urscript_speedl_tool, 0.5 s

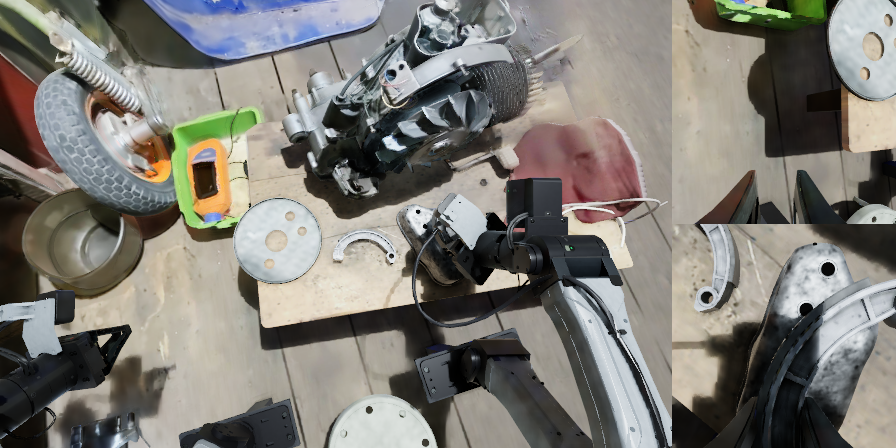R 207 638 138, -31 91 26, 64 0 76, 22. L -336 576 -12, 27 83 49, 91 -38 14, 20. Camera 750, 0 96 27, 100 0 0

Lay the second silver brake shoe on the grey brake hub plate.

speedl(in_tool([0.069, -0.083, 0.045, -0.14, 0.01, 0.34]), a=5) # right
rq_move(213) # right
speedl(in_tool([0.000, 0.000, 0.000, 0.00, 0.00, 0.00]), a=5) # left
rq_move(202) # left
